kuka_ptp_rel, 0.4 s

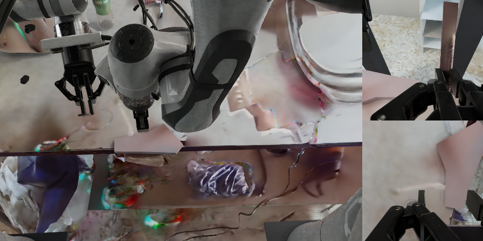R joints 42 23 0 -138 -54 170 -4, 364 60 134, 26 4 -96, -96 -12 -27, 61. L joints -20 46 15 -103 -23 90 -1, 377 194 134, -82 -15 -55, -16 99 -3, 16. Camera -108 0 833, 54 -5 -84, -5 -100 3

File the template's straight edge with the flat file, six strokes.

R: PTP_REL {A1 2.47, A2 -1.71, A3 -1.86, A4 -0.09, A5 -3.71, A6 -0.34, A7 2.55}
R: GRIP(61.5)
L: PTP_REL {A1 0.44, A2 8.02, A3 -4.17, A4 10.82, A5 -3.41, A6 -8.68, A7 -5.13}
L: GRIP(0.0)
